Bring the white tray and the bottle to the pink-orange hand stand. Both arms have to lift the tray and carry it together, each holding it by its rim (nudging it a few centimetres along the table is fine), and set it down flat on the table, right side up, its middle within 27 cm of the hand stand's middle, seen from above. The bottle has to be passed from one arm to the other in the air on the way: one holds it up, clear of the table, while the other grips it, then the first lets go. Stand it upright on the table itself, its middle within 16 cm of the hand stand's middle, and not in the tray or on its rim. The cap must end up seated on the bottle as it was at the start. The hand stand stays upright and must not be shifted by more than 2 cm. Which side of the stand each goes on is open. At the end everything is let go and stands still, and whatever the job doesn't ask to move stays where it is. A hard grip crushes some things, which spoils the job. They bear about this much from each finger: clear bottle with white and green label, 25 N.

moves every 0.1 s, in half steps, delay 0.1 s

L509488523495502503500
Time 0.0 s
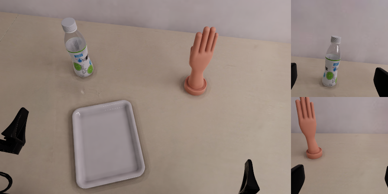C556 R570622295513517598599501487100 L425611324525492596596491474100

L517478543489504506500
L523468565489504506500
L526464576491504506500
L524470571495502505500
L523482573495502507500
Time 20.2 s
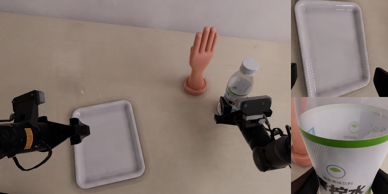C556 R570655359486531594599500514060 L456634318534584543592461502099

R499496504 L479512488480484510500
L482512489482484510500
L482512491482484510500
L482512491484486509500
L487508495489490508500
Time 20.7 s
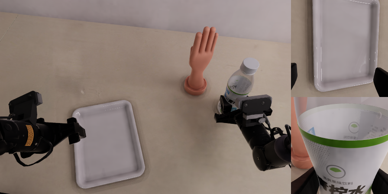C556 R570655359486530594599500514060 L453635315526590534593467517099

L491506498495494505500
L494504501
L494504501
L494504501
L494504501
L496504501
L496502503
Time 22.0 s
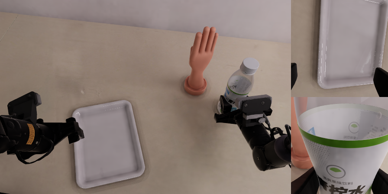C556 R570655359486530594599500515060 L452636314522592532593470522099

R500500498500500500527
R500500498500500500508
R503492477494500501500
R507486454490500500500
R508480429485500499500
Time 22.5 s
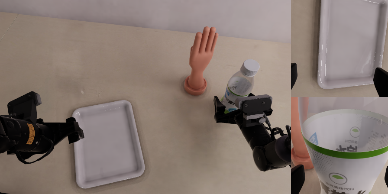C556 R570654359486530594599500515099 L452636314522592532593470522099

R510482416482500500500
R508486421482500500500
R485490427479498498500
R459492431477498498500
R445494430475498497500
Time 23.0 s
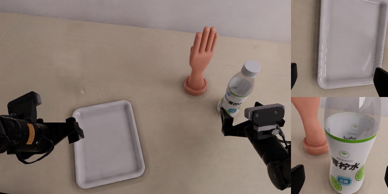C556 R569647344485538591599499517099 L452636314522592532593470522099

R459502449480500500500
R458504455480500500500
R450502455478498502500
R435500450476496503500
R453506459480500502500
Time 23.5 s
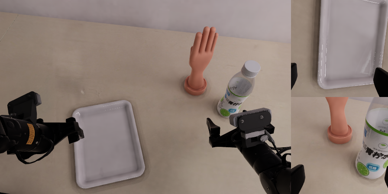C556 R557644335480548585597499523099 L452636314522592532593470522099

R451506461480498502500
R443504461478496504500
R430500457476494505500
R451500469480498504500
R451498477480500504500
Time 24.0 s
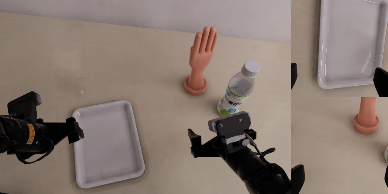C556 R543644327474558577595503530099 L452636314522592532593470522099

R441496479479498506500
R426494476475496507500
R445494481479500506500
R445496481476502505500
R437496482473502506500
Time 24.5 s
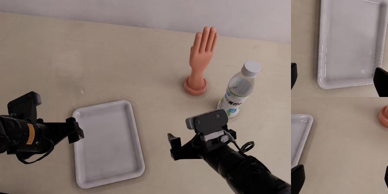C556 R529642324469566568593509534099 L452636314522592532593470522099

R425494481467502507500
R445500482472504504500
R443504481468504502500
R435506482465502501500
R429504482464504503500
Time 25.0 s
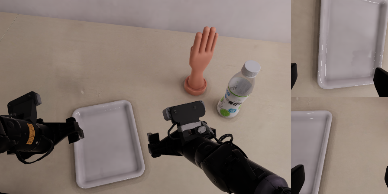C556 R516640322466575557593517533099 L452636314522592532593470522099

R452504483472506502500
R460506484474506501500
R463506487474506501500
R463506487476506501500
R467506486478506500500
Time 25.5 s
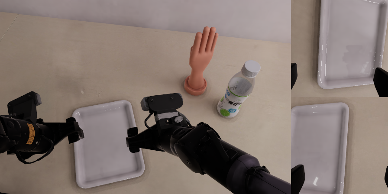C556 R504639321465582546593524528099 L452636314522592532593470522099

R475506487480506500500
R481506487482506500500
R485506487484504499500
R485506487485504499500
R485506489486504501500
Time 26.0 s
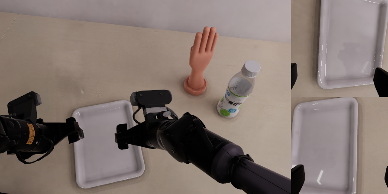C556 R499638321466585539593526524100 L452636314522592532593470522099

R484506489486504501500
R487506488486504501500
R494506489489504498500
R500508488491504498500
R500508490492504500500
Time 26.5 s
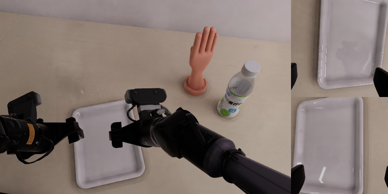C556 R496638321465586536593528523100 L452636314522592532593470522099

R502508491494502499500
R502506491493500497500
R502506491
R501504494
hold
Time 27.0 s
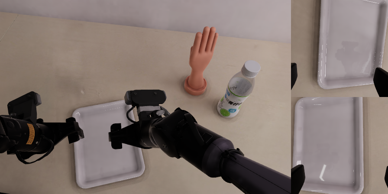C556 R496639320466588534594528521100 L452636314522592532593470522099

hold
hold
hold
R500522512501500496495 L497524507499500504495
R502544522502500491495 L497548515498500511495
R503564534505500487492 L494570522497500515492
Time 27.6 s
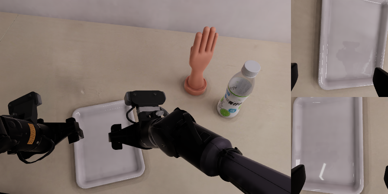C556 R496640320467588533594528520098 L452637314521592532593471523098

R502568542509500484492 L495580526497500515492
R502558540508500488492 L497568523498500513492
R498558541508500490492 L501568524498500511492
R494556540509500492492 L501566524499500506492
R491552538507500494492 L502564522499500504492
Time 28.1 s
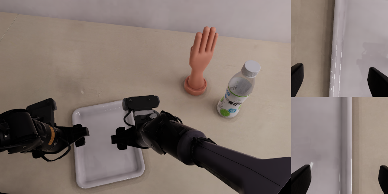C556 R497656326478592533596516521082 L450654319508596528596485523082

R493532528505500497492 L503542514500498502492
R491524524506500501492 L504534511502498500492
R490522522507500503492 L504532511502498500492
R490524522505500503492 L504534509500498498492
R492522520504500501492 L504528507500498498492
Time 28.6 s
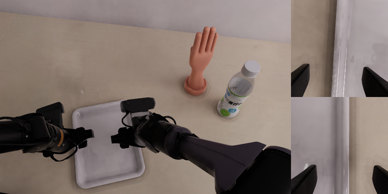C556 R496664330481592535597512521067 L450663322506596527597488523067

R491514518504500501492 L503522505500498498492
R493512518505500503492 L503520505502498498492
R493510516505500503492 L503518504500498498492
R493510516505500503492 L503518504500498498492
R495510515505502503492 L501518504500498498492
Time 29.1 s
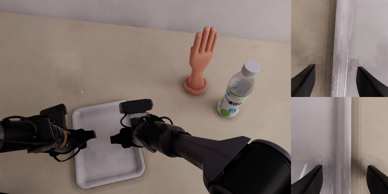C556 R495669332481592535597512522052 L450668324506596527597488523052

R495506515503502504494 L501516504500498498494
R496502513 L500510502
R498498511 L502504500
R500498508
R500496508
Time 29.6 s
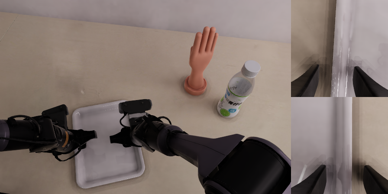C556 R495670333481592535597512522045 L450670324506596527597488523045

R500496508
R499498506
R499498504
hold
hold
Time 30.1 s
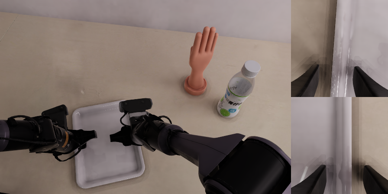C556 R494670334480591536597513521045 L450670324506596527596487524045

hold
R500500500500500500491 L500500500500500500491
R500500500500500500491 L502500500500500500491
R500498500500500500482 L502500500500500500482
R500498500500500500482 L504500499500500500482
R500498500500500500482 L504498501502500500482
